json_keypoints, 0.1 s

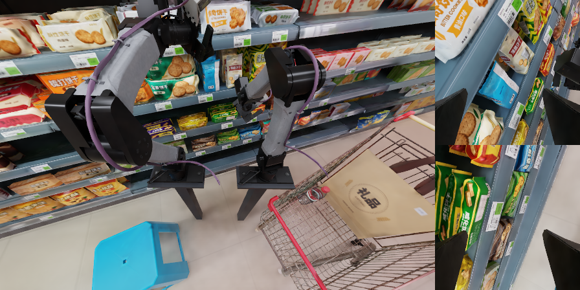R 378 -125 -90, 62 -30 -73, -74 -54 -41, 87. L 321 65 268, 73 -67 -16, -67 -63 -39, 87. Camera -259 8 441, 61 2 -79, 1 -100 -1
{"right": {"points": [304.1, -89.2, -2.9, 417.6, -96.3, -68.7, 338.4, -153.8, -112.1]}, "left": {"points": [233.7, 145.0, 287.7, 284.9, 30.8, 247.5, 356.6, 98.6, 288.9]}}

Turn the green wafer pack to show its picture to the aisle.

{"right": {"points": [311.4, -70.3, -36.4, 428.6, -90.5, -92.4, 346.8, -134.6, -145.4]}, "left": {"points": [251.5, 135.3, 284.4, 286.6, 15.5, 243.4, 364.6, 69.0, 293.4]}}
